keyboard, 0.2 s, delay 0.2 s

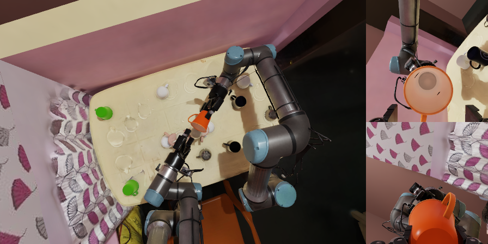R 103 859 61, -51 -25 -82, -39 92 -5, 59. L 43 844 -9, 49 27 83, 20 89 -41, 87. Camera 1162, 1 100 5, 100 -1 0

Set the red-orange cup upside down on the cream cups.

R> a7 f5 s8 i10 q7 j4 x30 L> a35 f11 s20 k9 q6 j2
